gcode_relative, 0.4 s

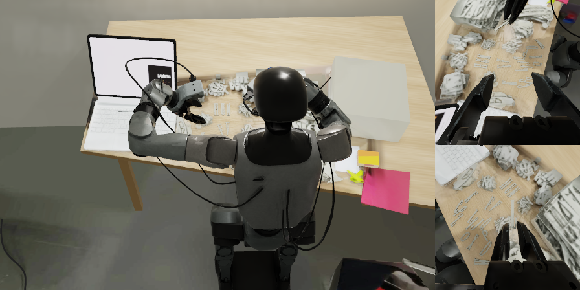R 274 15 102, 39 44 -81, 74 -68 0, 12. L 245 181 135, 9 -70 -71, -99 -15 3, 60. Camera -601 159 1236, 55 -2 -83, -3 -100 0

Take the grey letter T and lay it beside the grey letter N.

T1 G91 G1 X22.2 Y16.6 Z-17.0 A-3.1 B1.5 C-16.0 S0.0
T2 G91 G1 X1.0 Y-0.3 Z0.4 A0.1 B-0.1 C0.1 S60.3
